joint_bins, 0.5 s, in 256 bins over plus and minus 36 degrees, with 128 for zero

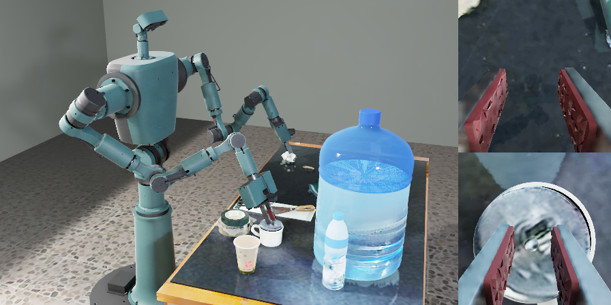R joints 137 -114 64 63 -16 -96 -137, 554 -203 85, 45 -10 -89, -21 -98 1, 20. L joints -110 -98 127 -113 20 122 -54, 481 335 139, 38 20 -91, 48 -88 1, 28. Camera 948 -1674 871, -32 88 -34, 94 34 0

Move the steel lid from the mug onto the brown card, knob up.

131 127 128 131 129 122 127 0 128 128 128 128 128 128 128 83
